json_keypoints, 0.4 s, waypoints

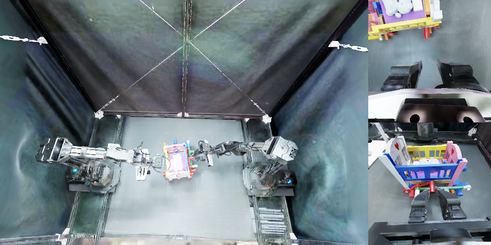R 102 -64 93, -14 85 -50, 99 15 -2, 14. L 3 173 183, -1 -26 -97, -100 0 1, 27. Camera -262 9 1215, 47 -1 -88, 2 -100 2
{"right": {"points": [118.6, -166.8, 153.0, 85.2, -66.8, 93.3, 118.4, -61.7, 92.6]}, "left": {"points": [3.9, 204.4, 299.0, -20.6, 173.1, 183.3, 26.9, 173.1, 182.9]}}

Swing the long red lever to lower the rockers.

{"right": {"points": [120.5, -178.3, 133.3, 92.9, -75.8, 76.3, 112.7, -73.0, 75.4]}, "left": {"points": [3.8, 204.6, 298.7, -20.7, 173.4, 183.0, 26.9, 173.4, 182.6]}}
